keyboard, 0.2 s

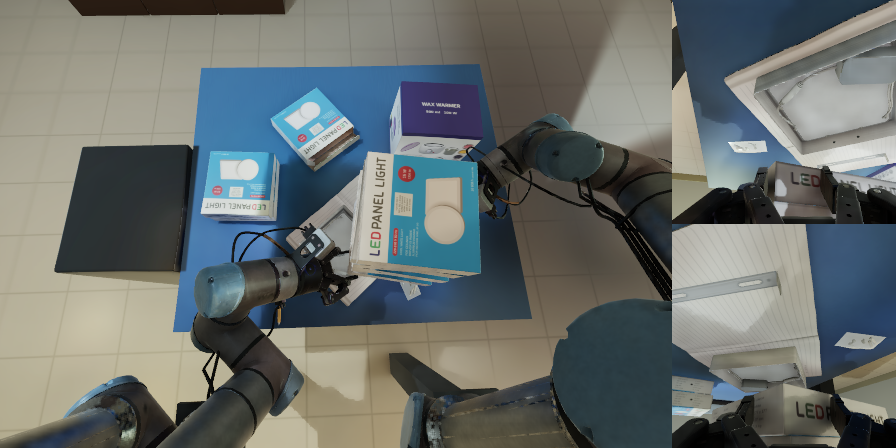R 216 643 190, -73 55 -42, 50 0 -87, 72. L 39 639 77, 70 68 21, -29 0 96, 53. Camera 767, 2 96 26, 100 -2 0

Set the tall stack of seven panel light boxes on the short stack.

R> a18 w2 x1 L> a18 r1 w2 x1
